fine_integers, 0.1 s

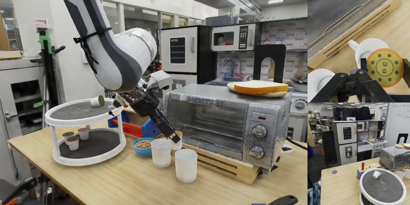R 483 -161 158, 40 -46 -80, -76 -65 0, 50. Camera -31 -427 433, 81 52 -28, 53 -85 -5
48340,-16072,15822,25015,-11468,8408,4962

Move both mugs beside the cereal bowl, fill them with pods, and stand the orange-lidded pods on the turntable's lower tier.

50469,-17893,15457,25000,-11453,8398,3071
